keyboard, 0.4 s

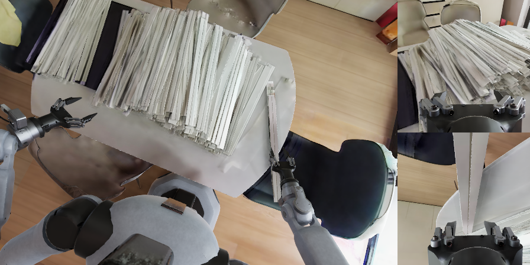R 353 941 112, 1 57 82, -100 0 2, 55. L -420 766 256, 56 58 59, 73 -1 -69, 90. Camera 1001, 0 98 20, 100 0 0

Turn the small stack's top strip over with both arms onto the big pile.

R> f8 x1
